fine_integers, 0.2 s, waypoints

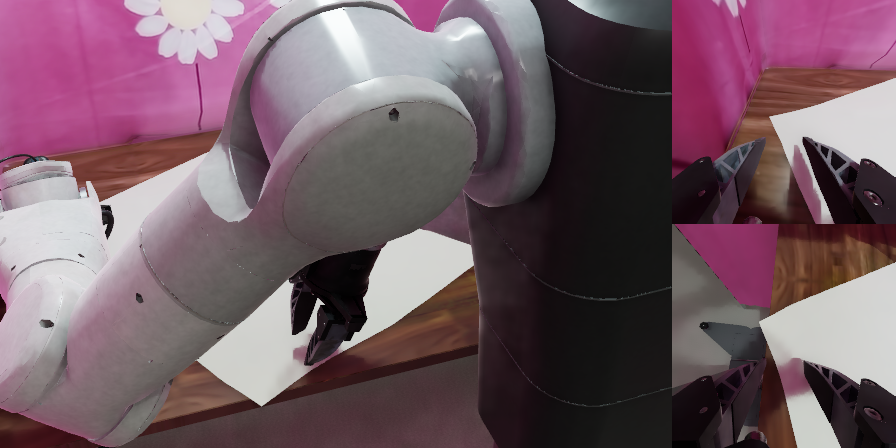R 246 163 41, -1 37 -93, 100 6 1, 47. L 552 434 34, 77 5 -64, 6 -100 0, 47. Camera -393 335 704, 76 -24 -60, -30 -95 0
24616,16284,4053,-19535,-20755,-3852,4691,55236,43449,3375,-28179,-817,-13256,4722

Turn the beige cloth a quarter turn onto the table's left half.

23845,16452,3047,-19605,-20441,-3849,3892,55829,43122,2714,-28640,-606,-12520,3875
